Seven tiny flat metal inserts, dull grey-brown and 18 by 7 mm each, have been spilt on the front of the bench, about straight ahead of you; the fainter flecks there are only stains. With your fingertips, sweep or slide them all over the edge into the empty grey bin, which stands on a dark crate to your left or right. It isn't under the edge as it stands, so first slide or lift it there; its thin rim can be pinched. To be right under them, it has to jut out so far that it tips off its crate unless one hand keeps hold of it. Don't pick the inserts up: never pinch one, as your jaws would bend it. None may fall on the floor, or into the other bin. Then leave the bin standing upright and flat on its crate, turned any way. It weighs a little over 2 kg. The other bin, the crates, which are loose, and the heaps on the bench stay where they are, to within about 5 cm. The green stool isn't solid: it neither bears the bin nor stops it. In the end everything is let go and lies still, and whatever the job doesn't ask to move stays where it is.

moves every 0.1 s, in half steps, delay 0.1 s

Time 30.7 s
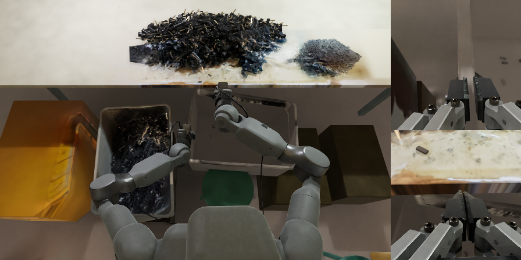C566 R528760427504559581600496497005e603719312 L486817396509570571600493494005e412736289

R503490503
R501496503
R499496502
hold
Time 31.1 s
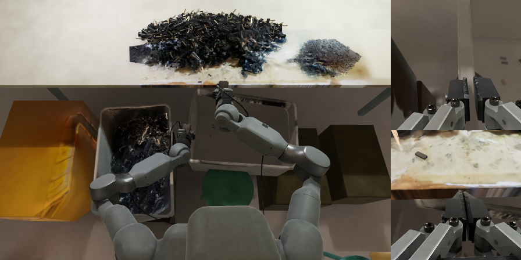C566 R529758427504558581600497497005e603719312 L486817396509570571600493494005e412736289

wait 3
R484500526
R468500552500496500500
R468502557500494500500
R479504558499496497500
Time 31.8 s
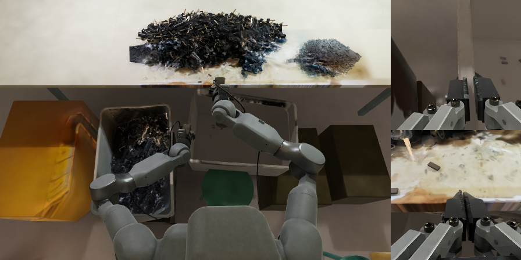C566 R524758433502558582600498499005e598718315 L486817396509570571600493494005e412736289

R475506561499494497500
R472502558
R480506559498496499500
R473506562498494499500
